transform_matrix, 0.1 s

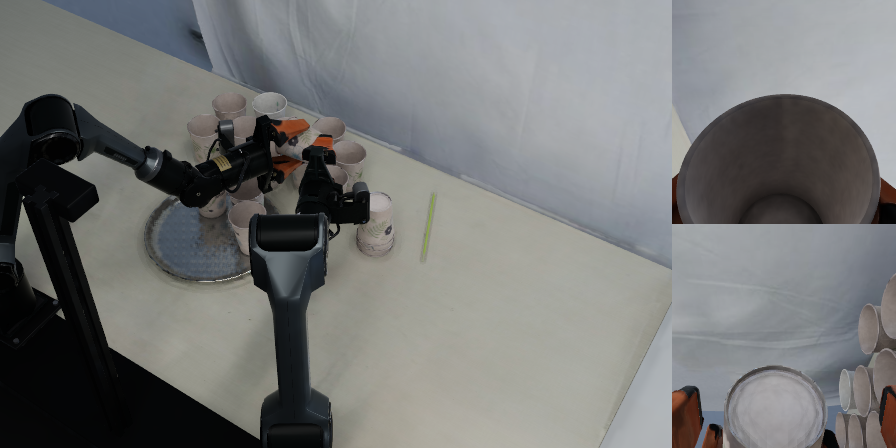R 438 -65 200, 92 39 -4, -2 -5 -100, 91. L 451 0 210, 91 -42 -3, 0 -5 100, 66. Camera -496 -666 1215, 59 36 -72, 53 -85 0
right matrix: 0.389 -0.025 0.921 0.438 -0.921 -0.051 0.387 -0.065 0.037 -0.998 -0.042 0.200; gripper: 0.091
left matrix: 0.419 0.004 0.908 0.451 0.907 -0.052 -0.418 0.000 0.045 0.999 -0.025 0.210; gripper: 0.066

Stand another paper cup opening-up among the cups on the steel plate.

right matrix: 0.407 0.014 0.913 0.418 -0.887 -0.232 0.399 -0.088 0.218 -0.973 -0.082 0.206; gripper: 0.092
left matrix: 0.444 -0.023 0.896 0.427 0.867 -0.241 -0.436 0.034 0.226 0.970 -0.087 0.207; gripper: 0.061
